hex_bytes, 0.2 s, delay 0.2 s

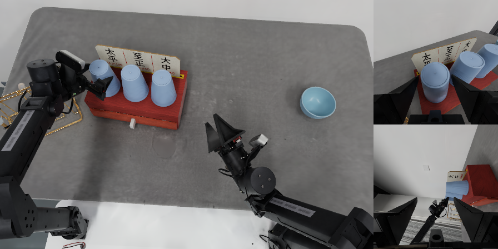R 81 642 270, -52 -20 83, -13 98 15, 89. L -247 685 449, 46 49 74, 85 0 -53, 77. Camera 876, 2 92 38, 100 -2 0

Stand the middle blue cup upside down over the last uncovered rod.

80080080080080080000C800800800800800800218
